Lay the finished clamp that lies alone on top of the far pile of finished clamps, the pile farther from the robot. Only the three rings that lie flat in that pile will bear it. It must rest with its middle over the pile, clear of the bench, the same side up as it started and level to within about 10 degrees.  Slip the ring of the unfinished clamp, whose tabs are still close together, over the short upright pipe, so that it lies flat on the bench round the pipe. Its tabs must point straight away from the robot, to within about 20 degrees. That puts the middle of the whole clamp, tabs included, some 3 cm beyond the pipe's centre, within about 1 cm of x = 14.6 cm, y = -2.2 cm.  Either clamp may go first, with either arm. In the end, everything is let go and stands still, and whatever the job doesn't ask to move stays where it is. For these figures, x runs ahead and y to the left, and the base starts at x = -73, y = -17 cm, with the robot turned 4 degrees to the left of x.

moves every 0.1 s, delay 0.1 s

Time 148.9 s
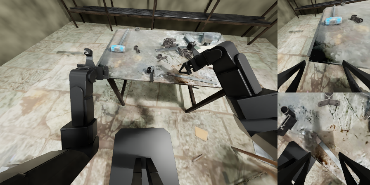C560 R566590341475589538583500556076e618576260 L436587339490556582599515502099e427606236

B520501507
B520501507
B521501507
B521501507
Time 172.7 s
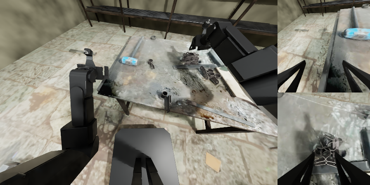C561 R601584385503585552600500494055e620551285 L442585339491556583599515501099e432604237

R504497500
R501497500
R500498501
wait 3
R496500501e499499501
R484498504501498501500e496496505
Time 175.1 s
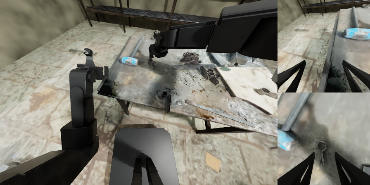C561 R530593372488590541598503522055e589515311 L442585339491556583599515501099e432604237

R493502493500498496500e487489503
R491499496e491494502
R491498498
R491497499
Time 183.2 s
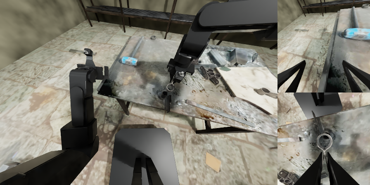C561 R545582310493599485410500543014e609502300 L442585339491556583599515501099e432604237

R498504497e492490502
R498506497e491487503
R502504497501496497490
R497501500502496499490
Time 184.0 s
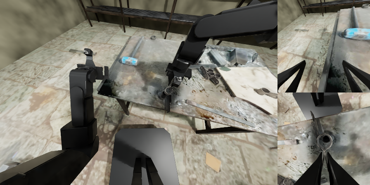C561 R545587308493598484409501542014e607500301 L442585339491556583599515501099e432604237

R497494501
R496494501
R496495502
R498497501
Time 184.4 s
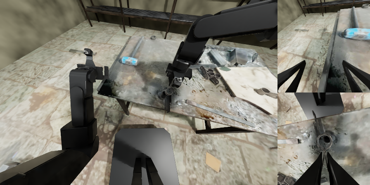C561 R545586308494599485409501540014e606499301 L442585339491556583599515501099e432604237

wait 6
R498504500
R497508501
R497510501
R498508500e493498503
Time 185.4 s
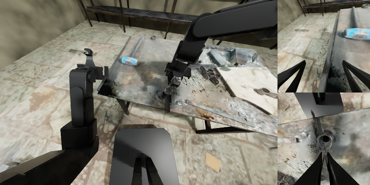C561 R543586309493599486408499539014e604498302 L442585339491556583599515501099e432604237

R498510498e493499504
R501510499
R499508502
R498508501
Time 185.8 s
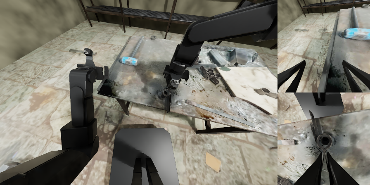C561 R542588308494599485408500539014e602498303 L442585339491556583599515501099e432604237

R499507500
R500506500
R501506500
R501506500
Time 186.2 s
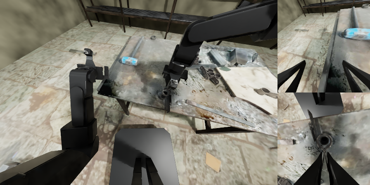C561 R542589309494599486408500539014e602499303 L442585339491556583599515501099e432604237

R501506500
R501506500
R501505499
R501502499
hold
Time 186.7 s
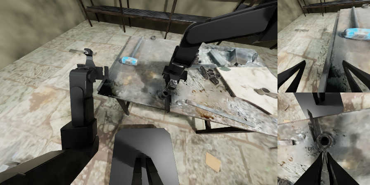C561 R542590309494599485408500539014e602500304 L442585339491556583599515501099e432604237

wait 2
R501504500
R501507500
R501508500
R501506500
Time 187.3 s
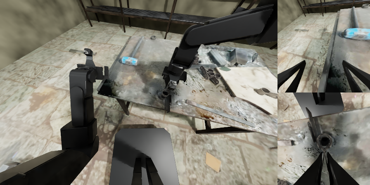C561 R542592309494599485408500539014e602501304 L442585339491556583599515501099e432604237

R501504502
R501504503
R502506504
R502506503
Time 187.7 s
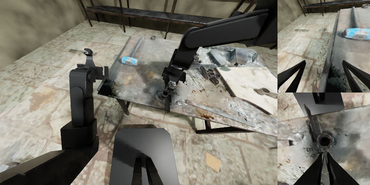C561 R543594310494599485408500539014e602502304 L442585339491556583599515501099e432604237

R501503501
hold
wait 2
R501503502495500503490
R500507502489500505490
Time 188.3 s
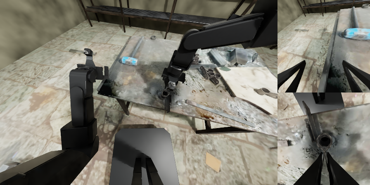C561 R543595310492598482407500538014e602504304 L442585339491556583599515501099e432604237

R501511501487502505490
R502510502488502505490
R501512501491501504490
R501514502494501503490
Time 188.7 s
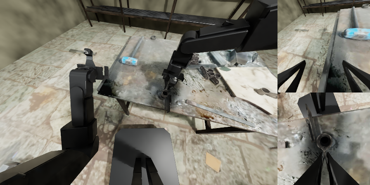C561 R543599311485592465408499539014e602509305 L442585339491556583599515501099e432604237

R501515500495501502490
R501514500496501501490
R500509501
R501506501
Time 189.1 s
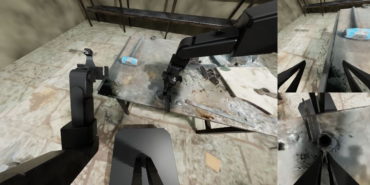C561 R543604311483590461408500540014e601511306 L442585339491556583599515501099e432604237

R500503500500500500514
R500503500500500500511
R500502500500500500527
R501500499500500500518e503506499
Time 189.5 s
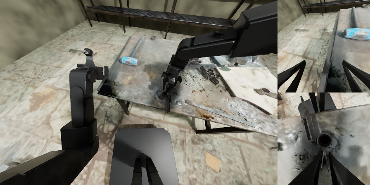C561 R543604311483591461408500540035e601512306 L442585339491556583599515501099e432604237

R501496500500499500510e504503498
R498492500
R501481503
R503471506
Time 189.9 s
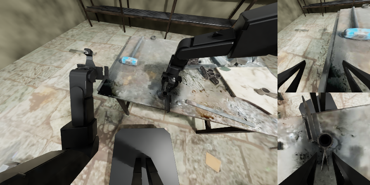C561 R544603311484590459408502539040e601511306 L442585339491556583599515501099e432604237

R503459512
R504452513
R504469507
R503486503
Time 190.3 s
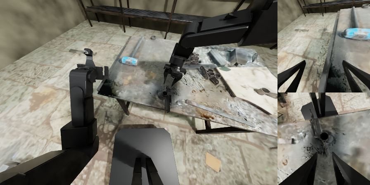C561 R544589316483591461408500540040e601504305 L442585339491556583599515501099e432604237

R503497498e502494498
R503498497
R504498497
R501495499
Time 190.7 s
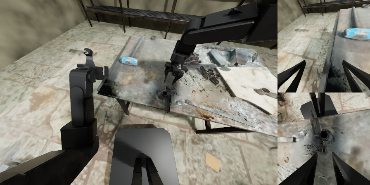C561 R544590315483591461408500539040e602501304 L442585339491556583599515501099e432604237

R501495499
R502497499
hold
hold
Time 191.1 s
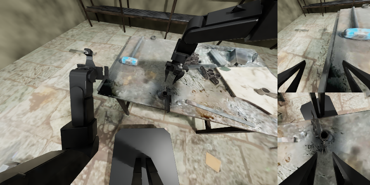C561 R545589315483591461408500540040e602501304 L442585339491556583599515501099e432604237

hold
hold
hold
hold
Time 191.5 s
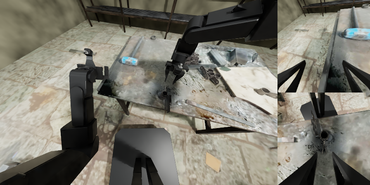C561 R545588315483591461408500540040e602501304 L442585339491556583599515501099e432604237

hold
hold
hold
hold
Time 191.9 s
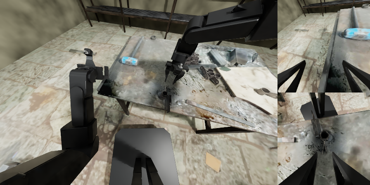C561 R545588315483591461408500540040e602501304 L442585339491556583599515501099e432604237

hold
hold
hold
hold
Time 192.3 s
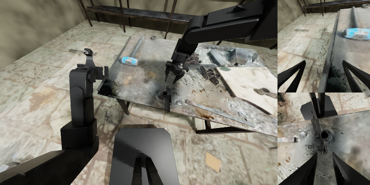C561 R545588315483591461408500540040e602501304 L442585339491556583599515501099e432604237

done
